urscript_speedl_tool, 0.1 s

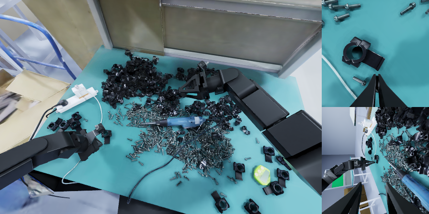R 87 448 322, -92 39 -3, 38 91 14, 38. L -258 607 161, 31 92 24, 60 1 -80, 4. Base. Camera 629, 0 87 49, 100 0 0

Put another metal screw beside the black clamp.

speedl(in_tool([0.000, 0.000, 0.000, 0.00, 0.00, 0.00]), a=5) # right
rq_move(157) # right
speedl(in_tool([-0.004, -0.004, 0.014, 0.00, 0.00, 0.00]), a=5) # left
rq_move(255) # left
set_base([0.000, 0.000, 0.00])
